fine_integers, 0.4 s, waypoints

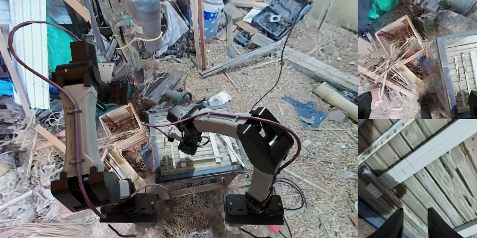R 209 4 60, 2 2 -100, 90 -43 1, 22. L 279 271 315, 46 -1 -89, -1 -100 0, 90. Camera -152 38 869, 53 1 -85, 1 -100 -1
20917,449,5993,-26506,-16692,-378,2214,27904,27053,31528,30479,-112,7457,8960

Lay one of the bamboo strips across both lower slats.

23405,5727,5671,-30308,-7859,-34,2204,27899,27050,31534,30473,-108,7460,8960
